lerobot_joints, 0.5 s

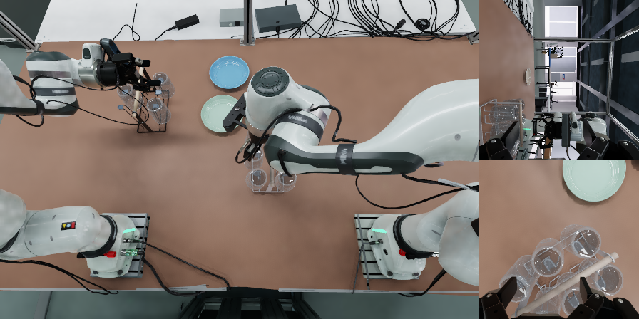R joints 56 7 6 -117 -5 127 9, 277 -19 235, 4 1 -100, 83 -55 3, 88. L joints 9 10 0 -130 -82 83 50, 488 312 347, -1 -100 0, 1 0 100, 89. Camera -10 29 936, 32 2 -95, 0 -100 -2
{"right_j1.pos": 56.0, "right_j2.pos": 6.9, "right_j3.pos": 6.4, "right_j4.pos": -117.4, "right_j5.pos": -4.8, "right_j6.pos": 126.7, "right_j7.pos": 8.5, "right_grip.pos": 99, "left_j1.pos": 9.4, "left_j2.pos": 10.1, "left_j3.pos": -0.2, "left_j4.pos": -130.1, "left_j5.pos": -81.8, "left_j6.pos": 83.1, "left_j7.pos": 50.4, "left_grip.pos": 100}

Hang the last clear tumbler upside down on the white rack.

{"right_j1.pos": 55.6, "right_j2.pos": 6.5, "right_j3.pos": 6.8, "right_j4.pos": -113.2, "right_j5.pos": -3.1, "right_j6.pos": 120.9, "right_j7.pos": 7.4, "right_grip.pos": 100, "left_j1.pos": 9.4, "left_j2.pos": 10.1, "left_j3.pos": -0.2, "left_j4.pos": -130.1, "left_j5.pos": -81.8, "left_j6.pos": 83.1, "left_j7.pos": 50.4, "left_grip.pos": 100}
